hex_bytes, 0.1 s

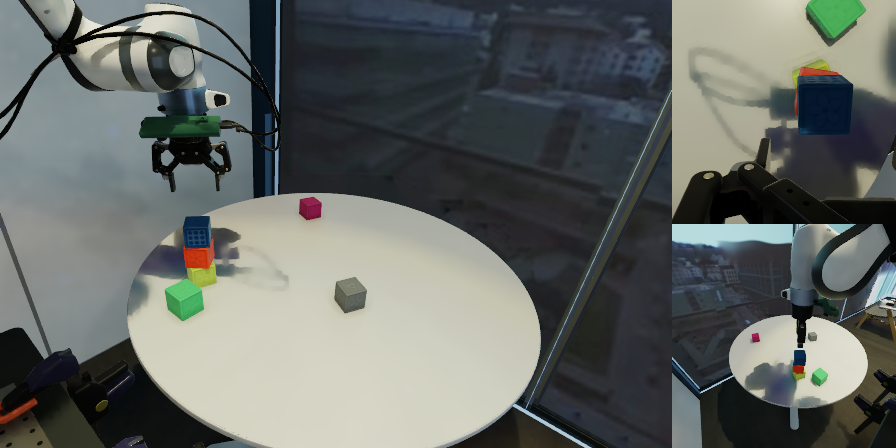R -271 347 758, 2 100 1, -98 3 -17, 88. Camera 578, 4 47 88, 100 -8 0

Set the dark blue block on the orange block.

8017FF805800800800000
